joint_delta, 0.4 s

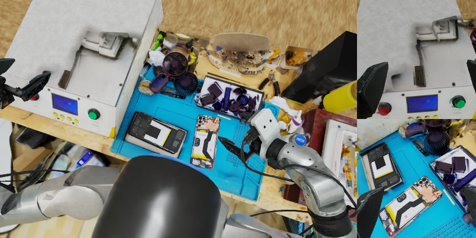R joints -11 -71 -8 -41 77 55 27, 214 -89 157, 28 76 -58, 87 -46 -18, 82. L joints 55 65 105 -18 -64 73 -49, 163 367 261, 84 -6 -54, -6 -100 2, 82. Camera 88 7 702, 18 6 -98, 34 -94 0

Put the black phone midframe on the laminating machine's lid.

R181788906495533636159500 L503512507530516500513500
